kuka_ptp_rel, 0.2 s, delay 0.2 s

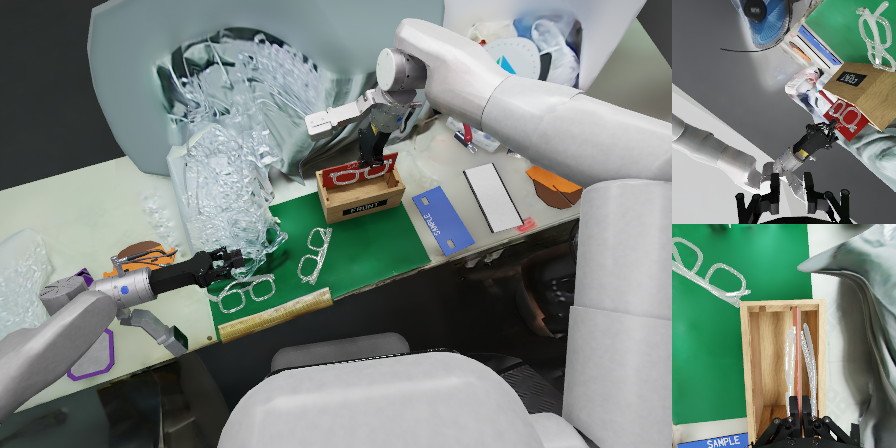R joints 105 18 -127 -59 52 17 63, 524 -100 157, -2 22 -97, 99 13 0, 3. L joints -61 88 92 -108 83 -11 55, 324 167 226, 19 -97 -13, 70 23 -68, 22. Camera 119 20 844, 37 -5 -93, -15 -99 0

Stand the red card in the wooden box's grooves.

R: PTP_REL {A1 -1.88, A2 -0.53, A3 -0.23, A4 0.94, A5 -0.18, A6 -0.65, A7 -1.28}
R: GRIP(0.0)
L: GRIP(22.0)
